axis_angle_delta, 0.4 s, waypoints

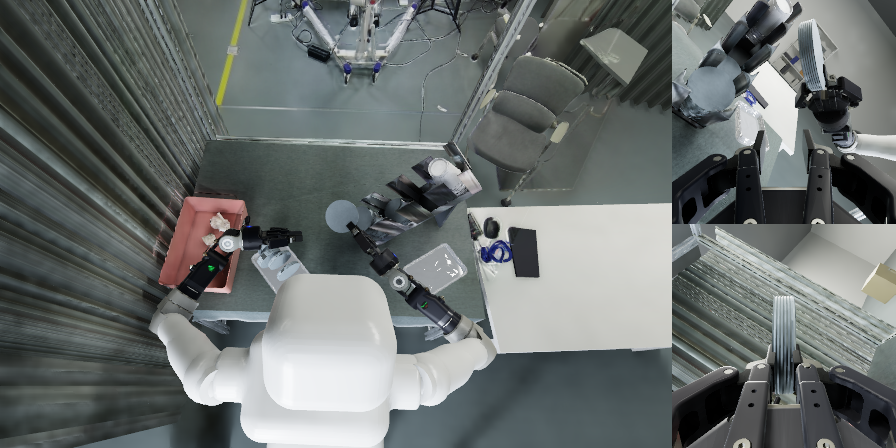R 405 -82 363, 69 68 27, 50 -17 -85, 15. L 396 79 307, 11 -99 -9, -67 -14 73, 37. Camera -15 -25 1223, 44 -1 -90, 1 -100 2

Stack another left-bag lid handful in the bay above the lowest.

right position: 4.5 -5.4 -3.0; rotation: -0.48 0.25 -0.84 16.8; gripper: 0.0
left position: -2.9 5.0 -9.1; rotation: 0.72 -0.62 0.31 26.8; gripper: 3.8
